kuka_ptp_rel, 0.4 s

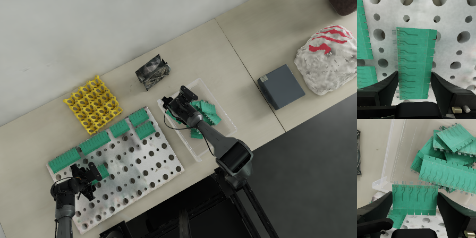R joints 15 105 -77 -2 63 83, 355 -211 126, 7 -2 -100, -92 -38 -5, 82. L joints -5 94 -53 1 50 82, 284 270 96, 6 1 -100, -100 -5 -6, 59. Camera 194 -121 1111, 13 -8 -99, -48 -88 0

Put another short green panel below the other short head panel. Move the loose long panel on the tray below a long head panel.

R: PTP_REL {A1 11.92, A2 8.08, A3 -10.12, A4 -3.30, A5 -0.50, A6 -11.41}
R: GRIP(41.8)
L: PTP_REL {A1 11.66, A2 10.44, A3 -10.33, A4 -0.69, A5 -0.16, A6 12.09}
L: GRIP(18.4)
